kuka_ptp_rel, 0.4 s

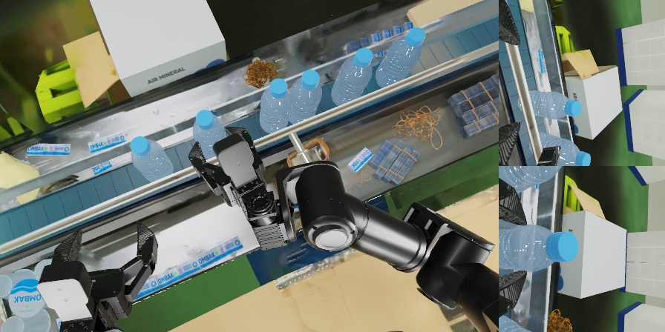R joints -18 -16 35 -122 -61 50 -69, 509 -37 196, 84 3 -54, 3 -100 0, 58. L joints 2 43 12 -149 96 67 51, 420 181 283, 80 -26 -54, -31 -95 0, 90. Camera 227 24 989, 24 -12 -96, -45 -89 0

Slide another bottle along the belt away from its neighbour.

R: PTP_REL {A1 -1.96, A2 -0.54, A3 2.76, A4 1.32, A5 -1.53, A6 -2.46, A7 -1.81}
R: GRIP(44.1)
L: GRIP(89.6)
